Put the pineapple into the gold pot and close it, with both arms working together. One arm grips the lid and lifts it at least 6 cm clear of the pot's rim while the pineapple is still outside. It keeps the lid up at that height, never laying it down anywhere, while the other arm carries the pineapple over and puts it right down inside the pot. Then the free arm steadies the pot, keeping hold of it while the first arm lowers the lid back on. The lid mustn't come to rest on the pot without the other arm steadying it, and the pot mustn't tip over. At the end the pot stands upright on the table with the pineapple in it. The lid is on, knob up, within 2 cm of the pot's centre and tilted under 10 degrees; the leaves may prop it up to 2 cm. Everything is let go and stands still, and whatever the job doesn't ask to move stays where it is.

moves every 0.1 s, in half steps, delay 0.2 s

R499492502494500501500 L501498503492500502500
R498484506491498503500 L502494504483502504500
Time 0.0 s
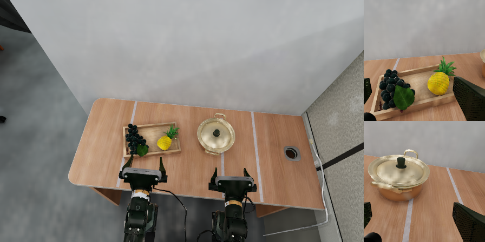C560 R550707316509538592599486496100 L470697323504523597599510494100

R495472511483498504500 L503488509471504508500
R495462516480498506500 L506482513464504508500
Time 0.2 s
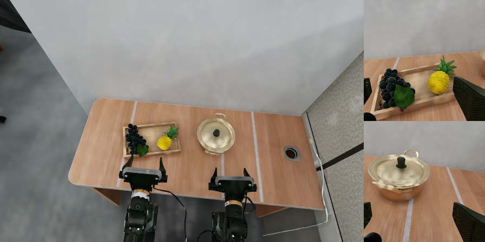C560 R550707316509539592599487496100 L470698323503526596599511494100

R496458524474498507500 L510484518458506509500
R495460530473498509500 L512486522457508510500
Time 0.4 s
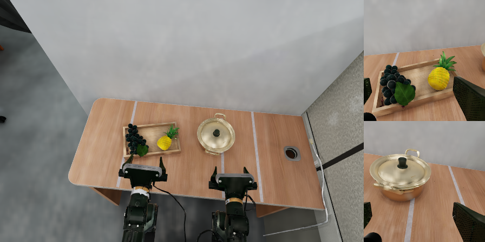C560 R549705317507543590599488498100 L470697324503534594599512492100

R492464538471496508500 L514492526457508510500
R492466542471496508500 L515494529457508510500
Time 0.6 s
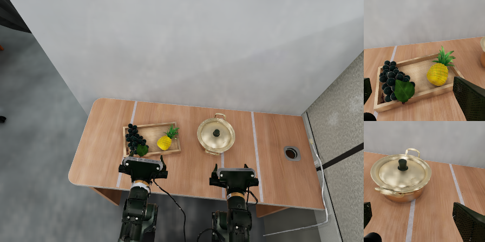C560 R549701319506549587599490499100 L471696325504545589599513489100

R490472548470498506500 L514498533457510510500
R491476551470498506500 L513500535456510509500
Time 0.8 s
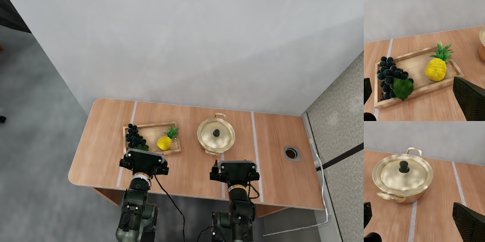C560 R548698322504556583600492500100 L472695327505556583598514485100

R492482557470500506460 L518504538456512509484
R495486559470498502460 L521508537457510508484
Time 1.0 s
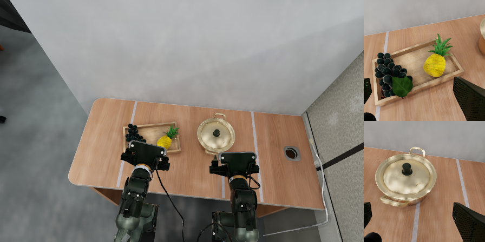C560 R547696326502563578600494503100 L473695330504566575597516481100

R494494565469500504471 L522516540458510506492
R490500567467500503490 L523520541458512506500
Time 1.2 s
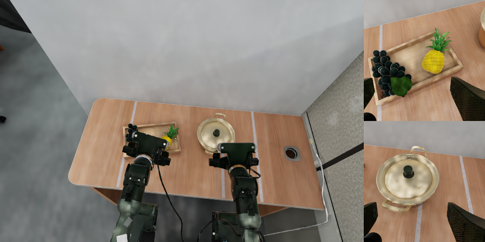C560 R546694330500569572600496503075 L474695333504575566596516476089

R489508569467500503500 L525524542457512508500
R490514570468500501500 L526528541456512505500
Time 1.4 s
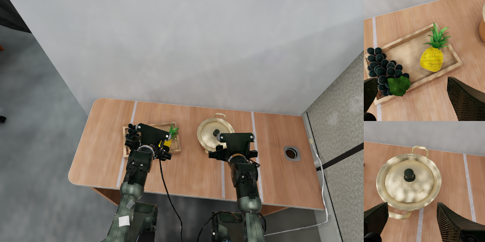C560 R546694336499575566600498504057 L475697336504583556595515472085

R489522569469500499500 L528532537456512505500
R490522563474500500500 L527532532462512504500
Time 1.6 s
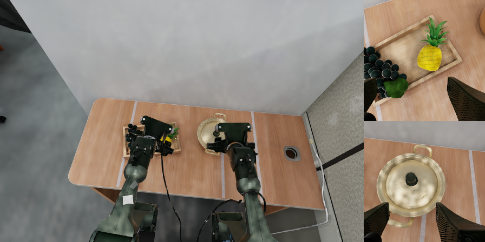C560 R544695341498581558600499504056 L476699340503590544593513467085

R493520548479500499500 L522526524470510502500
R495520537482500498500 L520526520475508503500
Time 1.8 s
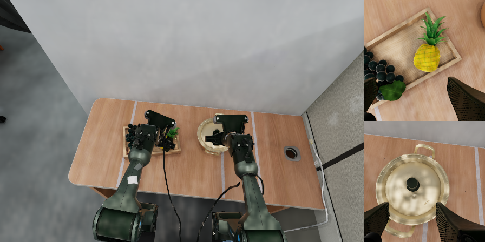C560 R543696347497586552600500504056 L478702344502594533592511462085

R495518530487500498500 L520524518477508502500
R495516526487500498500 L519522515480508501500
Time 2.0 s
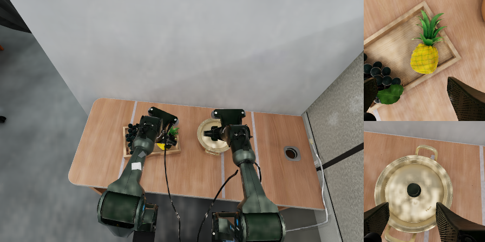C560 R542698351497588547600501504056 L479705346502597525591509459085

R499512521489500498500 L517518511483506501500
R499510516491500499500 L516512508487504498500
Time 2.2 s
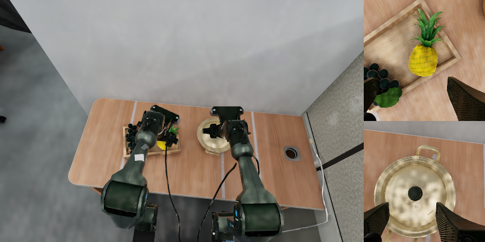C560 R541700353497590544600501504056 L480707348501598519590507457085

R500508514492500497500 L515510507487504498500
R500508514494500498500 L515512507487504498500
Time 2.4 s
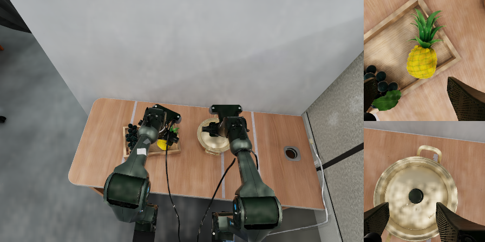C560 R541701355497591541600501504056 L481708349501599515589506456085

R498510513494500498500 L513512506488504500500
R498510513492500497500 L513512506488504500500
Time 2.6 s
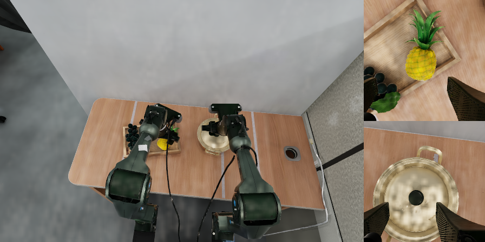C560 R541702356497592540600501504056 L481709349501599512589505455085

R501506510494500498500 L512508503491504499500
R501504506 L512504500494502498500
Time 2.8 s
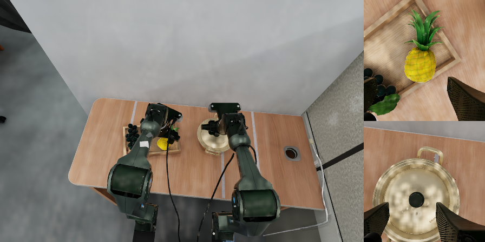C560 R540702357497592539600501504056 L482710350500600509589504454085

R503500502 L509500497
R503500502 L508498498
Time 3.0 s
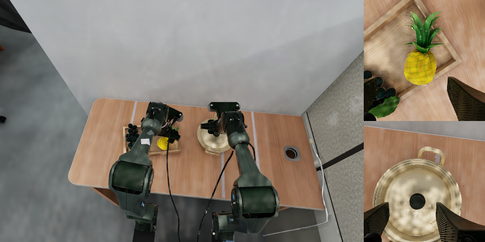C560 R540703358497593538600502504056 L482711351500600507588503453085

R504500501 L508498498
R504500501 L508498498
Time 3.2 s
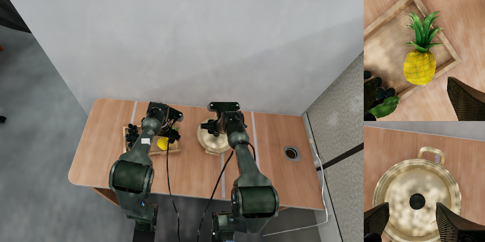C560 R540703358497593538600502504056 L482711351500600507588503453085

L507500497
L504500498
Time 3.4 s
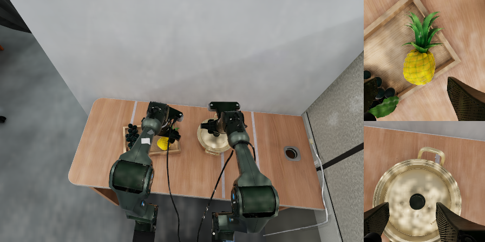C560 R540703358497593537600502504056 L483711351500600506588503453085

hold
hold
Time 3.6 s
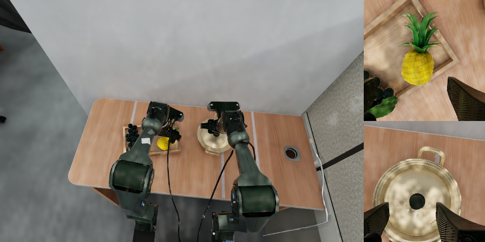C560 R540703358497593537600501504056 L483711351501600506588502453085

hold
hold
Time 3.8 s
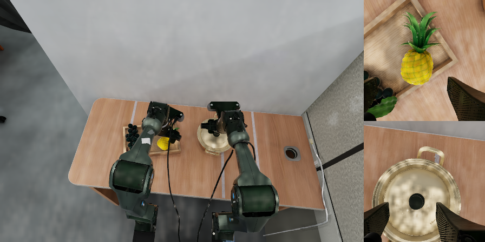C560 R540703358497593537600501504056 L483711350501600506588502453085

R500520507 L502526504494508501500
R500536512 L505548508491512503500
R500534512 L505544508492512502500
R500536512 L505544508494508501500
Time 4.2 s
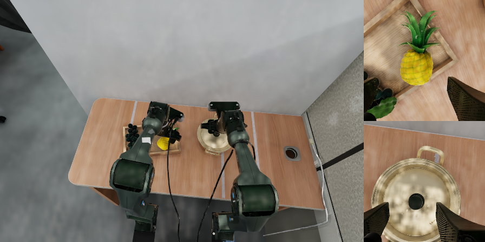C560 R540704358498593536600501505056 L483713350501600503587501451085

R501536510 L503540507499506502500
R501536510 L502542504500504500500
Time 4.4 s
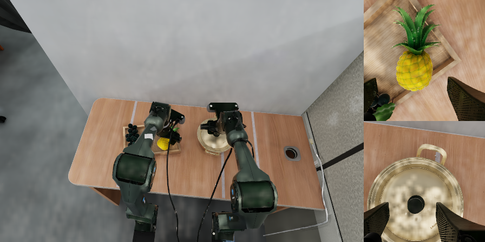C560 R540707359498593536600501505056 L484717351500600499585500448085

R500532507 L501538503500504500500
R499520504 L499526502
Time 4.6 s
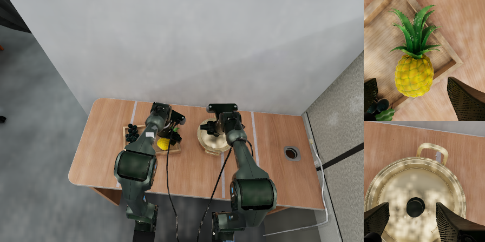C560 R540709360498593536600501505056 L484720351500600499585499447085

R501516503 L499522502
R501514503 L498522499
